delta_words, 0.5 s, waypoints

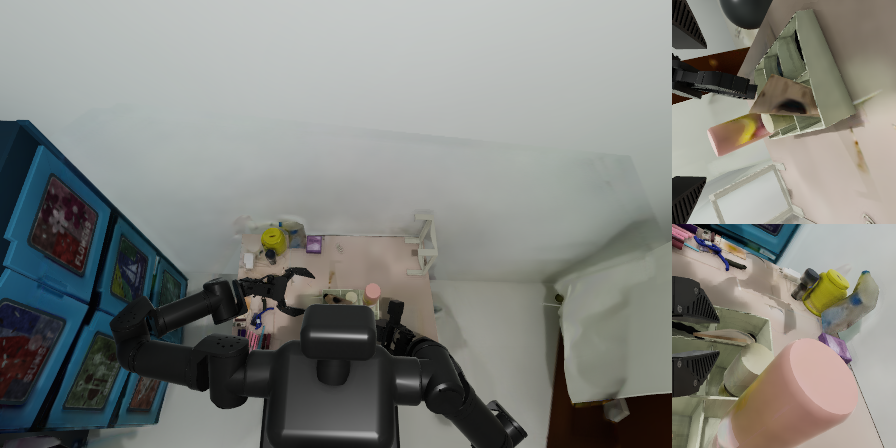R 85 1358 341, -64 57 52, 75 61 26, 27. L -54 1259 383, 87 50 -2, 21 -33 92, 108. Camera 1464, 2 88 47, 100 -2 0

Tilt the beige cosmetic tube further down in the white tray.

R left 28 down 21 away 20 tipleft 1 close 1 L right 0
